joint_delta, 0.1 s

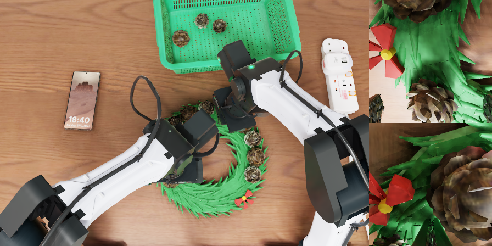R joints 24 111 75 -50 -12 94, 324 -74 42, -3 21 -98, -95 -32 -4, 0. L joints -48 94 60 -55 0 -49, 192 48 70, 0 0 -100, 4 -100 0, 83. Camera 34 30 899, 32 -1 -95, 0 -100 1

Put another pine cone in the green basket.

R502522477500523499500 L493494486500497492501
